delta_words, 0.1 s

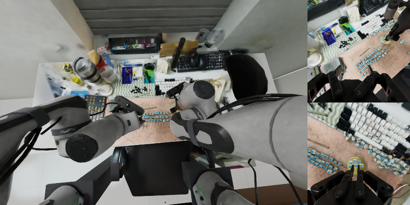R 176 682 116, 1 100 0, 86 -1 51, 15. L -80 592 73, 22 91 34, 86 -1 -52, 88. Camera 714, 4 98 21, 100 -4 0

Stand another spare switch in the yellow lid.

R up 15 tipaway 0 open 4 L right 0 open 1
